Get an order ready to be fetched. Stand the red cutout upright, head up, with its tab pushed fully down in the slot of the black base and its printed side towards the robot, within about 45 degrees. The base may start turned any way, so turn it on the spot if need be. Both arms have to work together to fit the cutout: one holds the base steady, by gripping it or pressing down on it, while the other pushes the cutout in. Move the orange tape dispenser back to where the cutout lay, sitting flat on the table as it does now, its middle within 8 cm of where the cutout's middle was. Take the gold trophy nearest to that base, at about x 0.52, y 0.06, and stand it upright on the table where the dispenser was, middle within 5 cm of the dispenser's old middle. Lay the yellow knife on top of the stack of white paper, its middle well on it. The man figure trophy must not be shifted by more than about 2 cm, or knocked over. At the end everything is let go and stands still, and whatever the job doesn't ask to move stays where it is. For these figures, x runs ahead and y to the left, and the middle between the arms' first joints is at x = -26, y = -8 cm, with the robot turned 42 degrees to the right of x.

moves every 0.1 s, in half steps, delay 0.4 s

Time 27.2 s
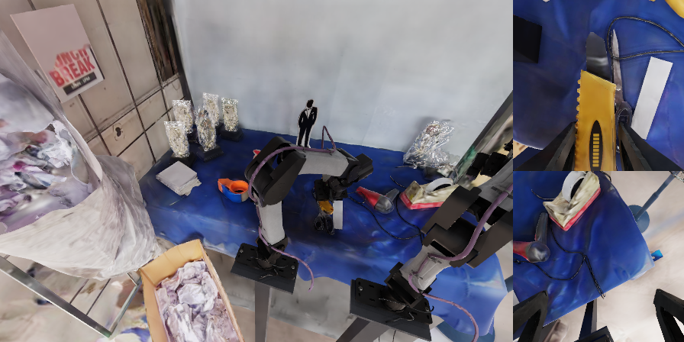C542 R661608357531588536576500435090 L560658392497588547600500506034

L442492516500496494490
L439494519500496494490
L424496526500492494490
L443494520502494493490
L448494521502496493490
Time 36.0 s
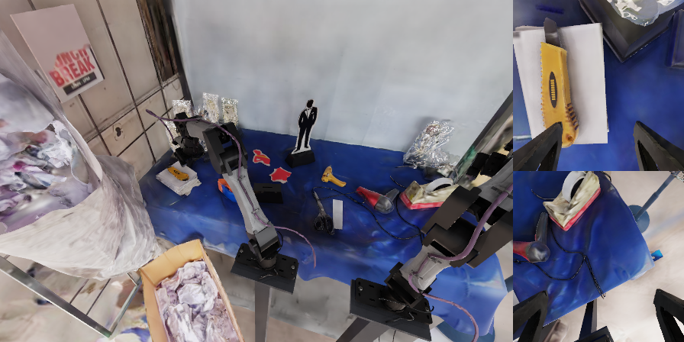C542 R661608357531588536576500435090 L433665447473591530573499569059

L561450531518506505500
L562458528516504506500
L576464526516506504500
L558462523516504504500
L564460528518506503500
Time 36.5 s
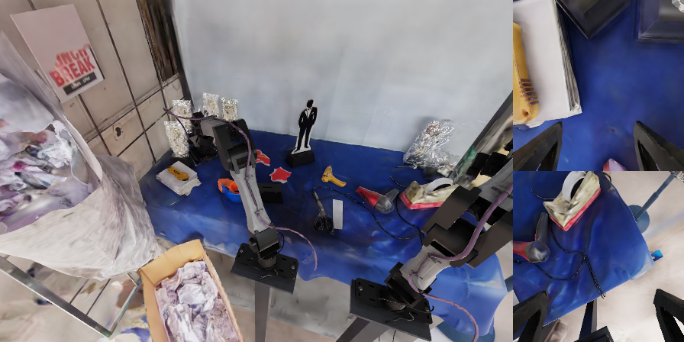C542 R661608357531588536576500435090 L447664450474591532577500563059

L564460528518504503500
L574464527516506504500
L558462523515502502500
L563466526517504501500
L565466523517504501500
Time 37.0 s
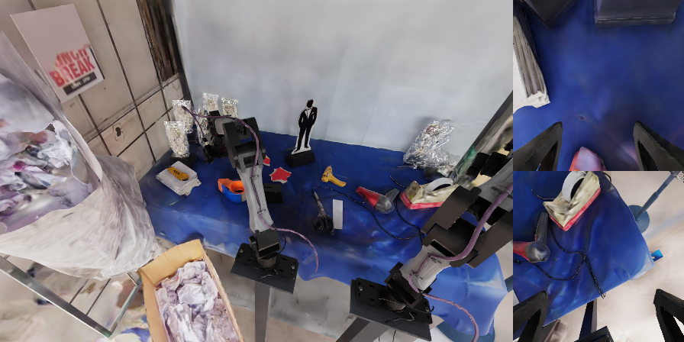C542 R661608357531588536576500435090 L460665453475591534582501558059

L575470524517506501500
L558466523517504501500
L563468526516504500500
L563468526516504500500
L574472527515504500500
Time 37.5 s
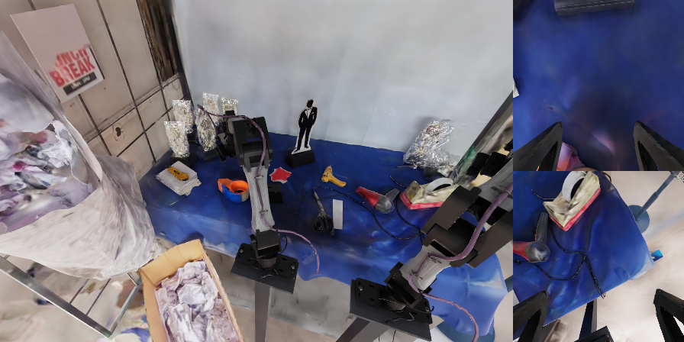C542 R661608357531588536576500435090 L475666456477590536585501552059

L560472521515502500500
L567478523514504498500
L567484523514504498500
L575488524512506499500
L558488521512502497500
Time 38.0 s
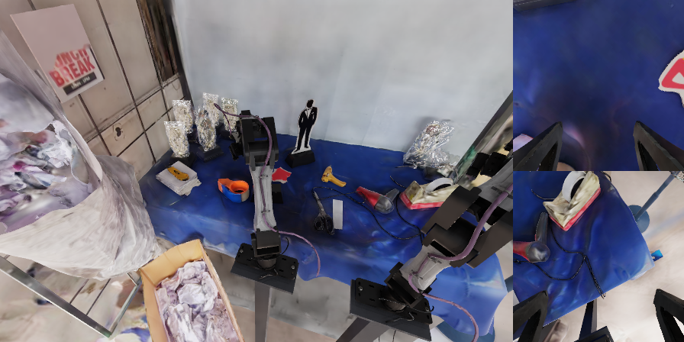C542 R661608357531588536576500435090 L490667461479590539589501545059

L564496521510504497500
L565504523510504497500
L575510529508504498500
L561508526508504498500
L566506529509504495500
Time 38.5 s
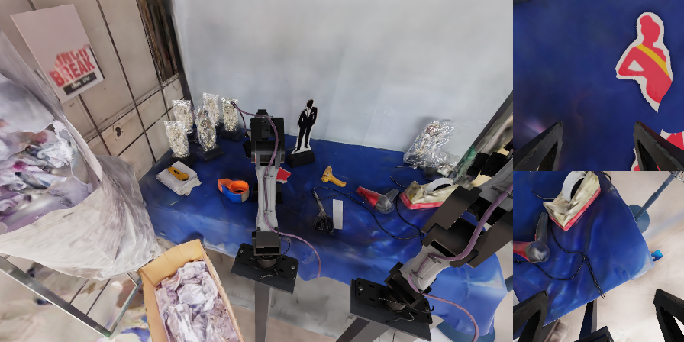C542 R661608357531588536576500435090 L504666463482588543592500539059

L565502532511504495500
L569502537512504497500
L555502532512502497500
L543508527511500495500
L527512523509498495500
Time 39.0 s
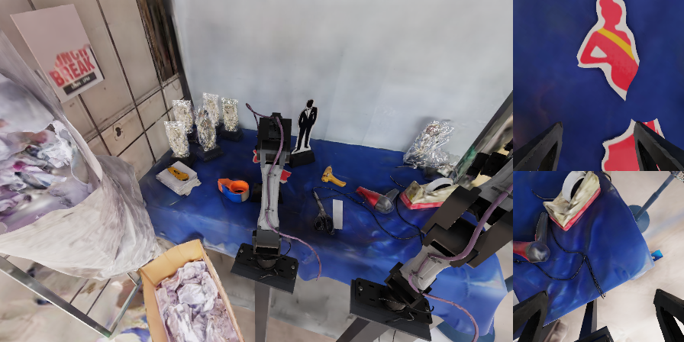C542 R661608357531588536576500435090 L516671465484589543594501533059

L521514523509498495500
L519516522509498495500
L518510520509498495500
L518504518509498495500
L515506515507498496500
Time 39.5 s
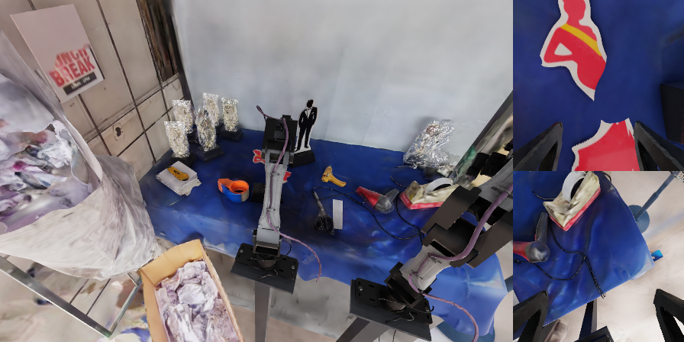C542 R661608357531588536576500435090 L525676468486588544596501529059

L508510512507496496500
L505514511505496496500
L504518507505496496500
L504516505503496497500
L503512503
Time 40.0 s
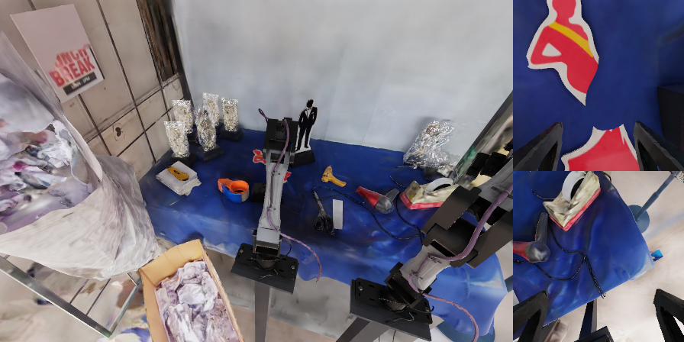C542 R661608357531588536576500435090 L527678469486588546596500528059

L504504505505498496500
L504502505505498496500
L504502505505498496500
L504498505
L504498505
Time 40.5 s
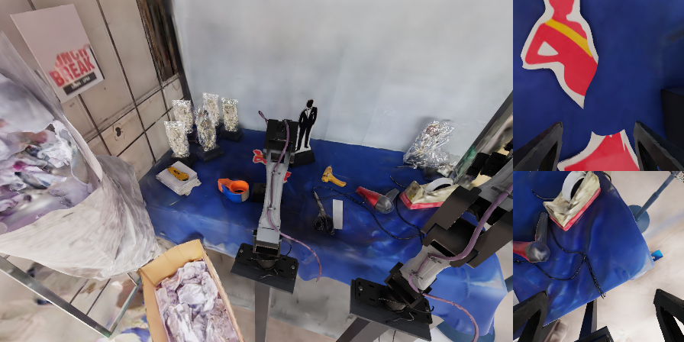C542 R661608357531588536576500435090 L527680470486588546596500529059

L503500503
L503500503
L503500503
L503500503
L503498503
L503498503
L503496503
L503496503
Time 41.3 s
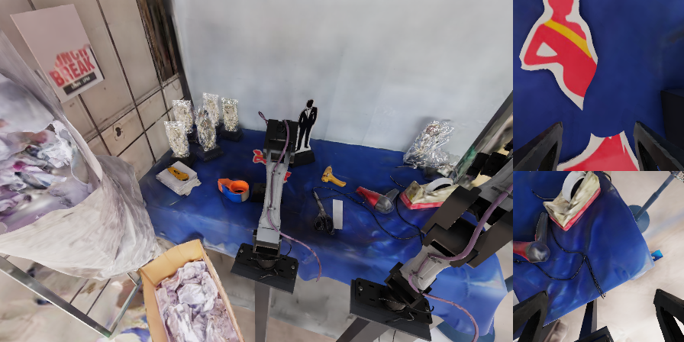C542 R661608357531588536576500435090 L527680470486587547596500529059

L502496501
L502496501
L502496501
L502496501
L502496501
L502496501
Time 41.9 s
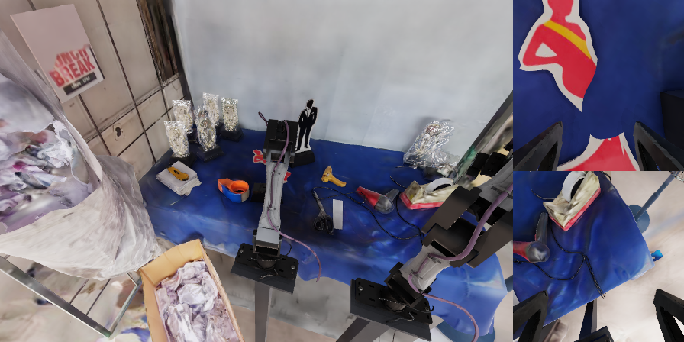C542 R661608357531588536576500435090 L527681470486587548596499529059

L502496501
L502496501
L502496501
L502496499
L502496499
L504500499
L504502499
L506508498
L505512496
L505512496
L506512498
L504514501
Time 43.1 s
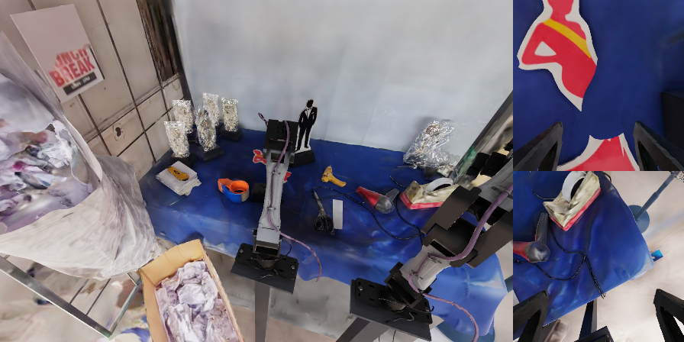C542 R661608357531588536576500435090 L527681470486587548595499530059

L505514503
L502518501
L502524499
L502526499
L501528498
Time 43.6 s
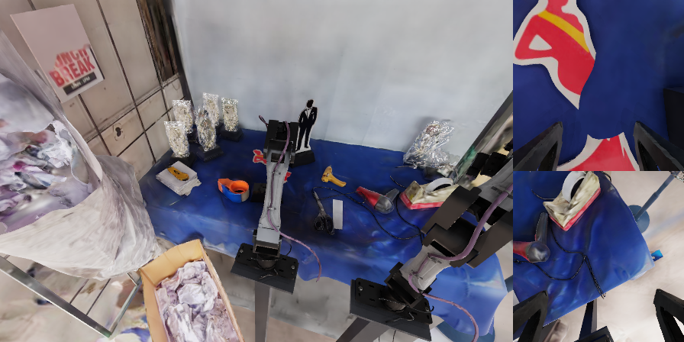C542 R661608357531588536576500435090 L528683469487587548595498530059

L502528499
L502524499
L502526499
L502526499
L502524499
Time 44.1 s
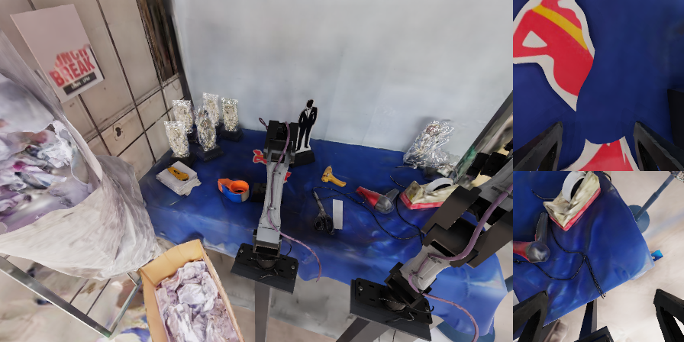C542 R661608357531588536576500435090 L528686470487586549595498530059

L502526499
L501528498
L501530496
L500500500500500500500
L500500500
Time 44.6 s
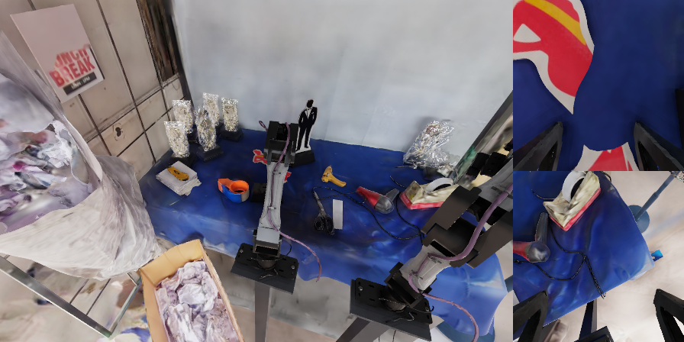C542 R661608357531588536576500435090 L528688470487586549595497530059

hold
hold
R493502506502496501460 L500508494
R485504513503492503460 L499514490494500500500
R462510527507484509470 L499514490494500500460
R442516539510476514491 L499512490494500500460
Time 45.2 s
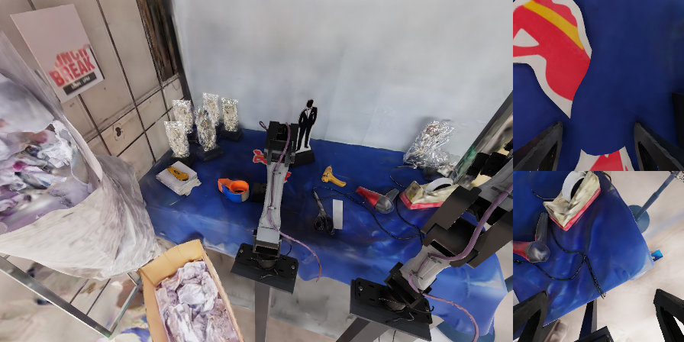C542 R661608357531588536576500435090 L528688471487585551595497530059

R423520551513468517495 L499514490494500500460
R416516555518466518500 L501514489494502500460
R431510544515472515500 L501514489494502500460
R434510546515472515500 L501514489494502500490
R431512551517470516500 L501514489494502500490
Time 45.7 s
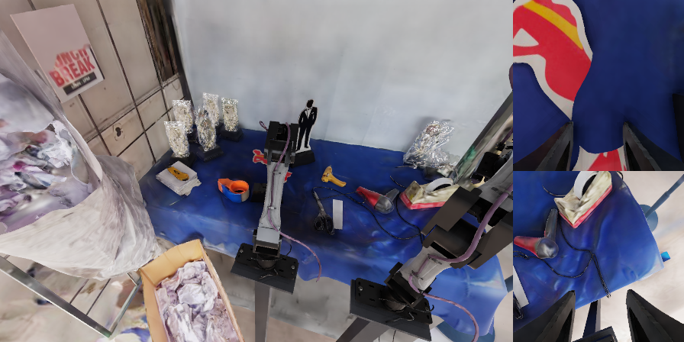C542 R655610362523588541581506442043 L528688471486585551595497530041

R435514543515474515500 L501514489
R432512546515472517500 L501514489
R429510549517470516500 L501512489
R437508543515474515500 L499514490
R431510544515474517500 L501500496498500499490
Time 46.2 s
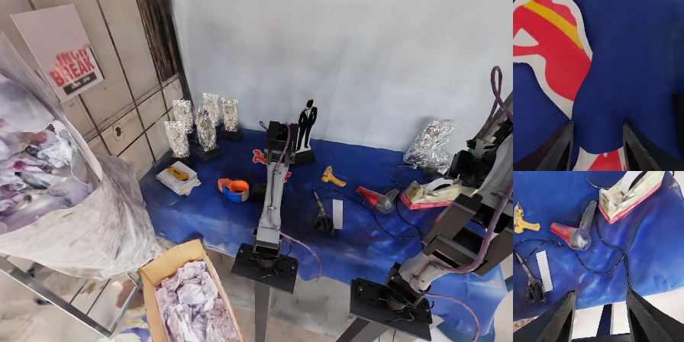C542 R642614371505586550590518460043 L528688471486585551595497530041

R428508547518472518500 L500486500
R435508541515474517500 L500482500500500500490
R431508544516474518500 L501458498
R429508549518472520500 L501432496
R435508543516474518500 L501424498
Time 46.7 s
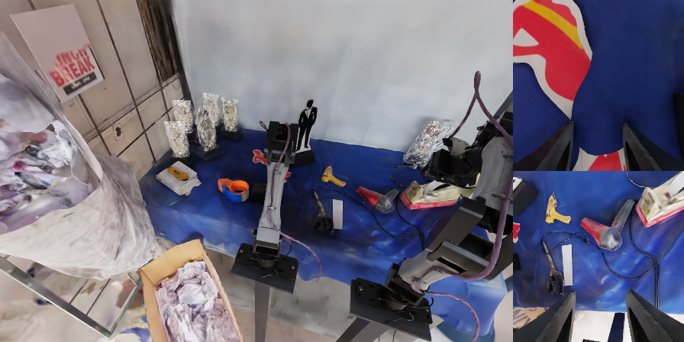C542 R630616379489583555593528477043 L528688471486585551595498530041

R437508543514476519500 L501398496
R439508542513476517500 L502372501510500497490
R434514546512474520500 L502352508513500496490
R427518550512470521500 L500338508524504497490
R424518555515468523500 L499340502529508498490
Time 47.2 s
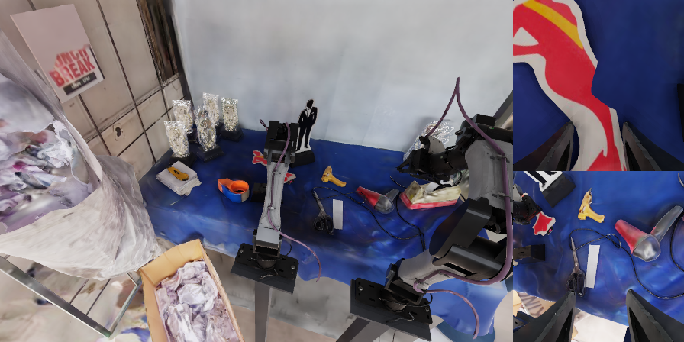C542 R619618386472576558593538496043 L528687467486588545595501530041

R436514545514474519500 L497368497525508501490
R432512546514472521500 L493392490530514504490
R429510549514470521500 L490412486535518505490
R435510543512472520500 L491426490535518505490
R431514544512472521500 L493408506545522504490
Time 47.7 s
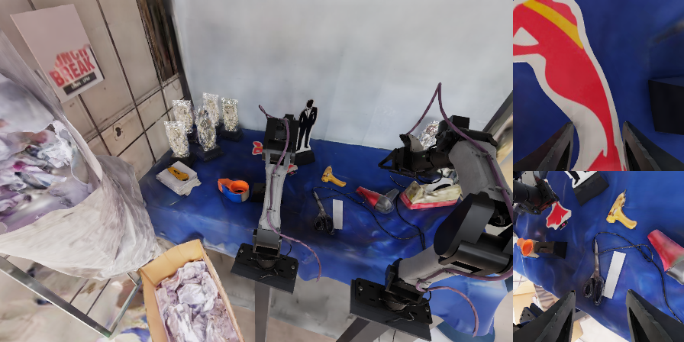C542 R606622395454569556587546515043 L528667466488586550596498528041

R427512543514470521500 L495392518555526503490
R434510537512472520500 L497396518552522502490
R430512540512470521500 L493390519557522503490
R427512543514470521500 L489386520561524502490
R434510537512472520500 L488394518555520503490
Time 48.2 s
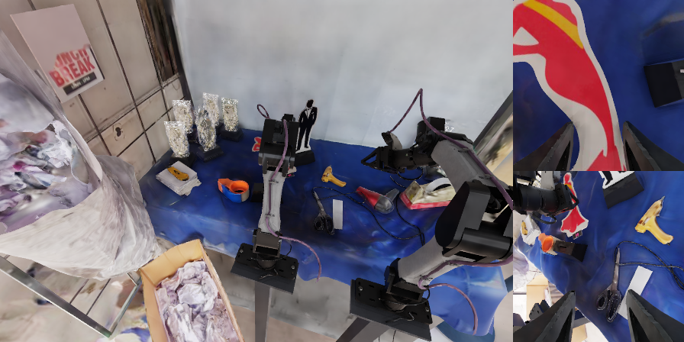C542 R595624403439560552579552532043 L526663458492581558599499516041

R428512539512470521500 L488388516557522503490
R428512541513468523500 L493380519561526504490
R436506537514472519500 L494390514555522503490
R430502538514470521500 L493384510557524505490
R427492543519468522500 L494378510561526504490
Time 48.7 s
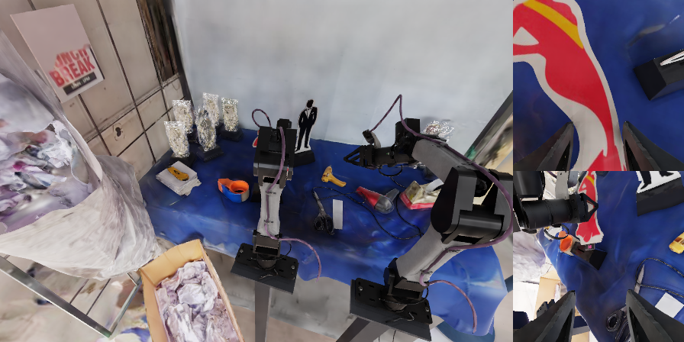C542 R583628411425550544567557548043 L524657455499569573600499502041

R435488541518470520500 L494386508557524503490
R430496540518468520500 L493380506559524504490
R428498541516468520500 L495376504564526505490
R437496534516470518500 L496382501559524504490
R431498534516468520500 L495378497562526505490
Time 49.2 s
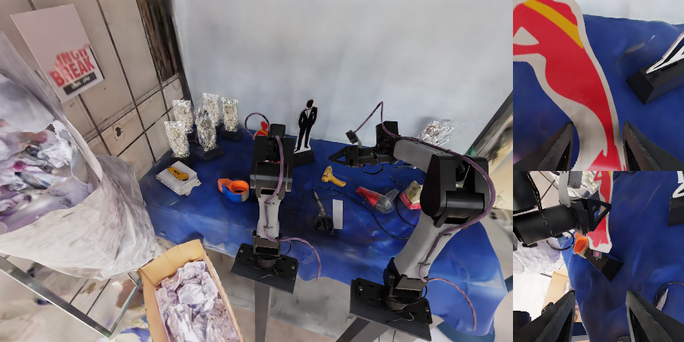C542 R571632419414539532551560562043 L522651451509555583599501489041

R429500535519466522500 L497372497564528507490
R436498531518470520500 L498378494560524506490
R428504526515470517500 L500378492560524506490
R425504521513474515500 L502378491558526507490
R429502520513476515500 L499386488556524507490
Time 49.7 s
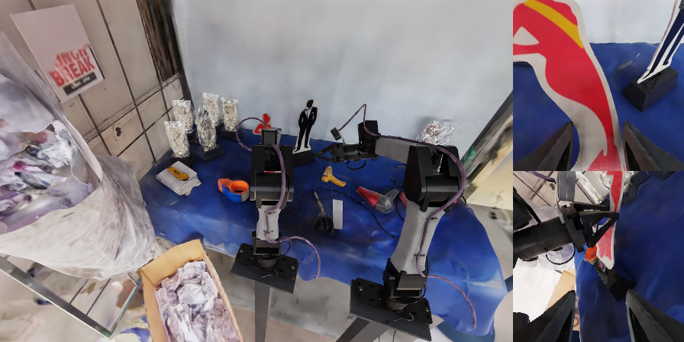C542 R559634427406529520534559573043 L520645449520539590597504476041

R431504513508482512500 L500392492550518509490
R442504508503488510500 L506400492546516508490
R450502508502492508500 L507408494541512507490
R456500506502492506500 L500414494537508506490
R462504506501494504500 L498418494535506505490
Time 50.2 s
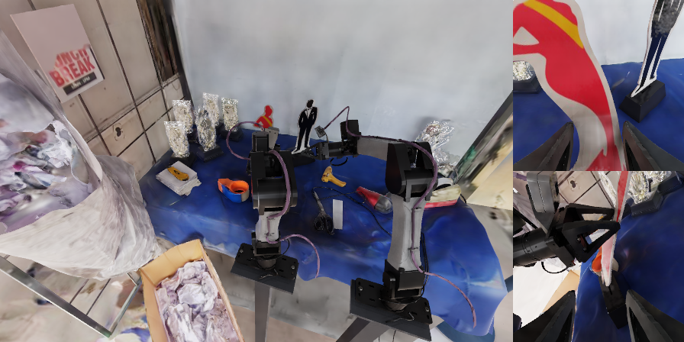C542 R547636432402521508519555581043 L518638447530524592594509467040

R471506506 L496420495533504505490
R474508505 L496422495531504506490
R474508505 L497426497531502506490
R473510506 L495428497529502506490
R471510506 L495428497528502504490
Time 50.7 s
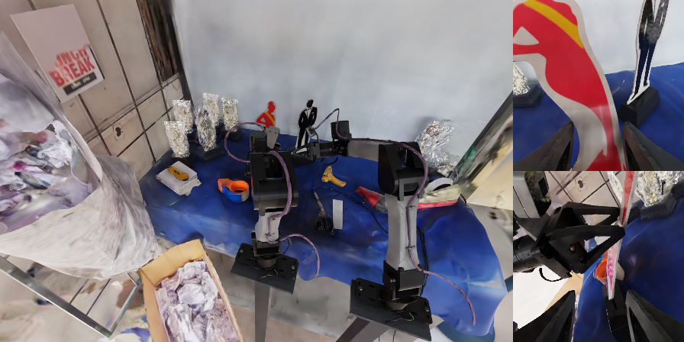C542 R540636433402518505514554583043 L519636447535518592592512463040

R475512507 L495430497528500504490
R481512507 L495430497528500504490
R488510508 L495430497526500505490
R490510507 L495432497526500505490
R491510507 L495432497526500505490
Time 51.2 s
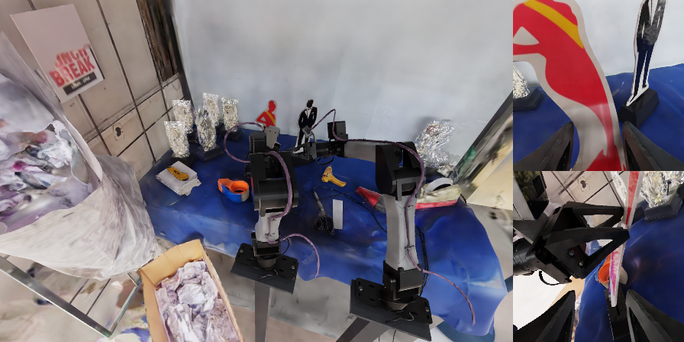C542 R536636432402517504513555583043 L519635447536517592592512462040

R491510507 L496432499526500505490
R491510507 L495432497526500505490
R491510507 L495432497526500505490
R491512507 L495432497526500505490
R491510507 L495432497526500505490
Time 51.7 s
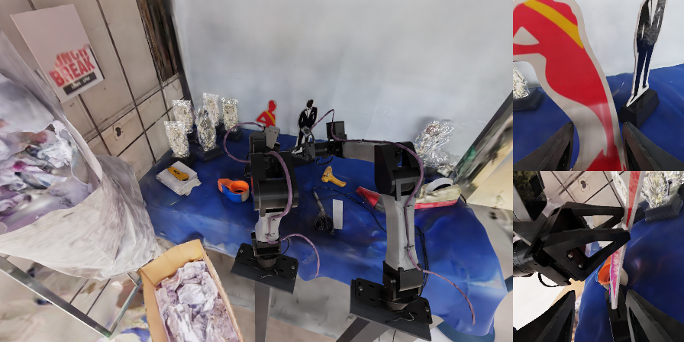C542 R536636433402517504513555583043 L519635447536517592592512462040

R491510505 L495432497526500505490
R490508503 L496438499524500506490
R492508502 L498452501519500503490
R492506502 L501474502511500501490
R492508502 L501484502506500500490
R492508502 L501486502
R493508504 L501488502
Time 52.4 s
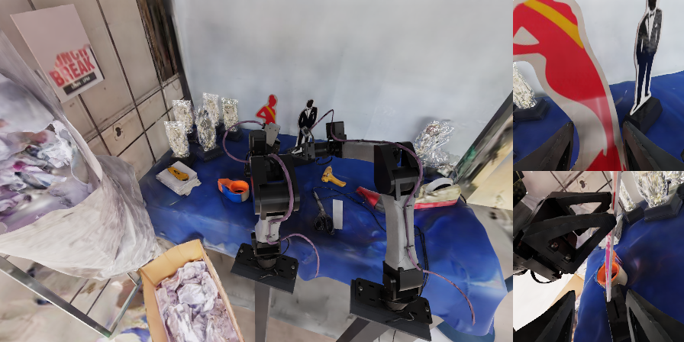C542 R536636433402517504513555583043 L519628446535509593591517463040

R492508502 L501488502
R492508502 L501488502
R492508502 L501488502
R492508502 L501488502
R492508502 L501490502
R494506502 L501490502
R497504503 L501492502
L501494502
L501494502
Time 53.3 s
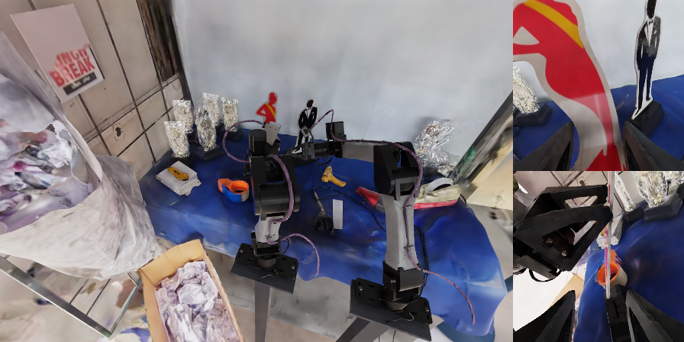C542 R535637433402517504513555583043 L519627447535508593591518464040

L501494502
L501494502
L501494502
L501494502
L501494502
